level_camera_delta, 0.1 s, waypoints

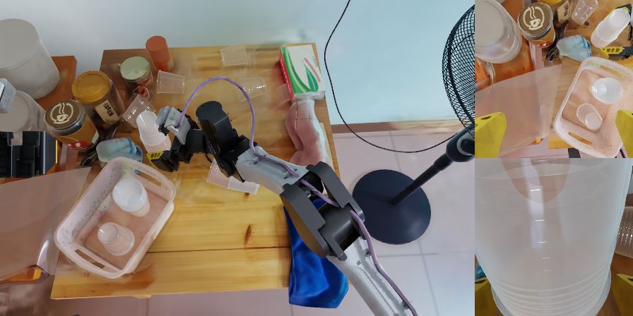R -194 761 409, -94 28 20, 22 3 98, 86. L -342 488 245, 0 89 47, 100 1 -3, 90. Camera 795, 0 90 43, 100 0 0

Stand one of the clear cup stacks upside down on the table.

R498478498502499503501 L500500500500500500493
